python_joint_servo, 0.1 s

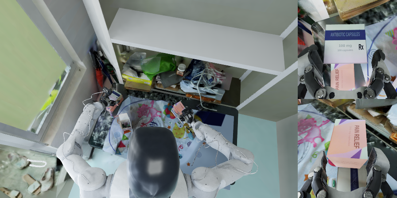R joints -32 -26 -5 -87 -22 -2 -19, 500 -252 104, 78 52 -35, 56 -83 0, 87. L joints 38 -46 -31 -62 32 -20 -15, 609 281 123, 68 -45 -58, -55 -84 0, 100. Camera 51 -7 1343, 41 1 -91, -1 -100 -1
right.servo_j([-0.557, -0.448, -0.082, -1.521, -0.378, -0.029, -0.338])
right.gripper.move(0.087)
left.servo_j([0.666, -0.801, -0.547, -1.084, 0.564, -0.351, -0.262])
left.gripper.move(0.100)

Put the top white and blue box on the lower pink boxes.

right.servo_j([-0.529, -0.309, -0.071, -1.678, -0.372, -0.021, -0.298])
right.gripper.move(0.108)
left.servo_j([0.692, -0.668, -0.581, -1.264, 0.496, -0.319, -0.325])
left.gripper.move(0.114)
